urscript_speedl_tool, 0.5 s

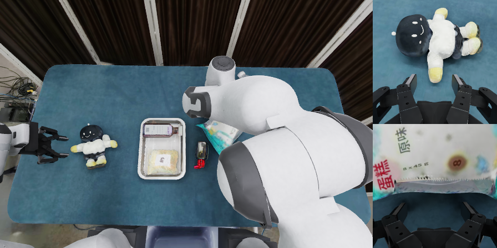R 118 856 400, 1 100 0, -72 0 -69, 85. L -468 809 214, 51 85 13, 23 1 -97, 56. Camera 868, 1 93 36, 100 -1 0

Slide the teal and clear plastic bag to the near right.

speedl(in_tool([0.077, 0.000, -0.001, 0.00, 0.00, 0.00]), a=5) # right
rq_move(0) # right
speedl(in_tool([0.054, -0.001, -0.131, 0.00, 0.00, 0.00]), a=5) # left
rq_move(88) # left
